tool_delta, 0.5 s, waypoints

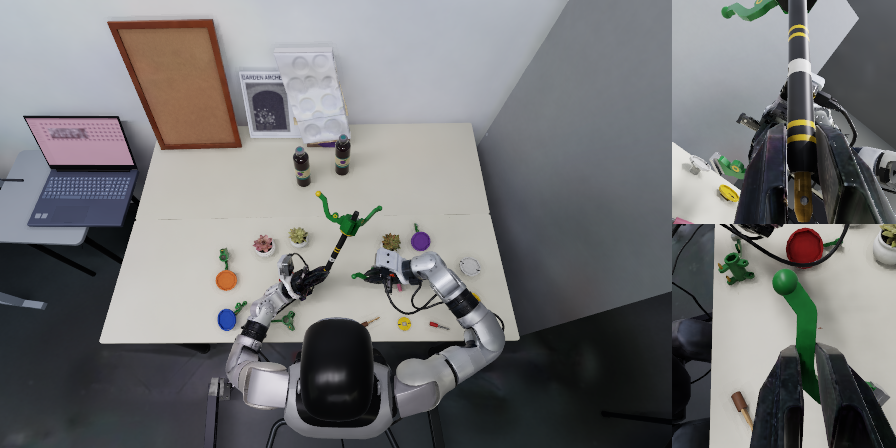R 88 871 274, -81 58 2, 13 14 98, 10. L -21 839 279, 79 -57 23, -20 -58 -79, 15. Camera 1030, 0 90 44, 100 -1 0

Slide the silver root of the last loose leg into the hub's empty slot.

R557474473511547493490 L480498518502489479485
